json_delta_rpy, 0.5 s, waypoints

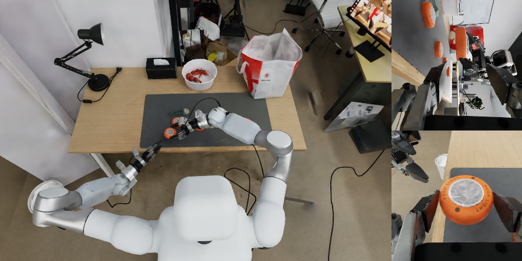R 564 150 104, 0 87 -50, 100 0 -1, 67. L 491 203 110, 73 -68 -3, -2 -6 100, 52. Camera -110 22 1262, 51 -1 -86, -4 -100 -1

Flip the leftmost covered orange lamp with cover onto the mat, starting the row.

{"right": {"position": {"x": -9.5, "y": -11.8, "z": 5.3}, "rotation": {"roll": 0.0, "pitch": -0.5, "yaw": 3.6}, "grip": 0.56}, "left": {"position": {"x": 4.8, "y": -5.3, "z": 0.7}, "rotation": {"roll": -3.5, "pitch": 1.0, "yaw": 0.1}, "grip": 0.51}}
